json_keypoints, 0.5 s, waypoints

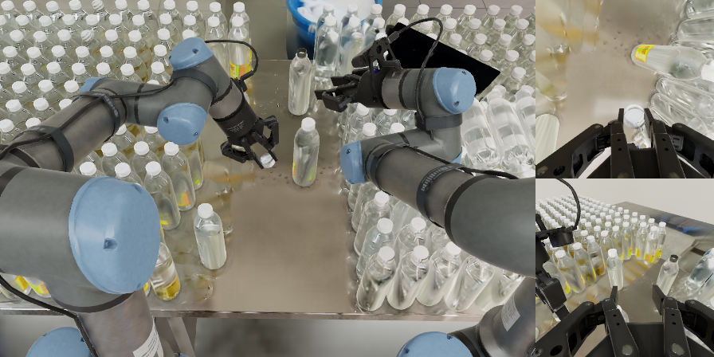R 563 -154 302, 56 64 -52, 75 -66 0, 50. L 455 -25 192, -6 -45 -89, 30 -86 42, 29. Camera -252 -39 1077, 59 1 -80, 2 -100 0
{"right": {"points": [495.5, -230.9, 365.1, 536.7, -130.8, 302.5, 589.3, -177.2, 302.3]}, "left": {"points": [462.5, 29.8, 298.2, 462.4, -45.7, 201.8, 447.6, -3.3, 181.2]}}

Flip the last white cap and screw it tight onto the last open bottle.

{"right": {"points": [495.8, -231.1, 364.8, 536.9, -131.0, 302.3, 589.7, -177.3, 302.1]}, "left": {"points": [501.9, 73.7, 363.4, 475.1, -29.3, 306.9, 473.2, -17.6, 290.3]}}
